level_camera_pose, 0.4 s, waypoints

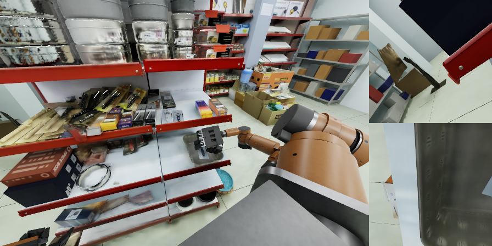R 132 670 656, -6 93 37, 91 21 -36, 51, tips -94 -72 150, -109 -131 150, -79 -143 151, -38 -90 42, -19 -109 35. L -715 770 174, -70 38 60, 68 10 73, 151, tips -95 46 167, -183 208 114, -159 232 111, -37 91 42, -19 109 34. Base. Head -29 34. Camera 426, 0 56 83, 100 0 0
R533667414494593537591521464051t500500500i500500500m500500500r500500500l500500500 L321693294430538560568510573151t500500500i500500500m500500500r500500500l500500500 B500500500 E500500

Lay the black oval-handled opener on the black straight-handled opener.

R533659406492593536588524459050i499499499m499499500r500500501 L321693293i501500501r500500499 E501500
